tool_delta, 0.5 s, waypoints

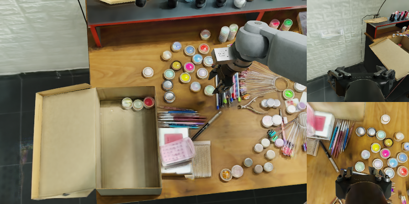R 194 1154 451, -24 97 -4, -19 0 98, 50. L -561 935 101, 23 59 78, 96 1 -29, 102. Camera 1201, 0 95 32, 100 0 0

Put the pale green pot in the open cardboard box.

R493497530500500500498
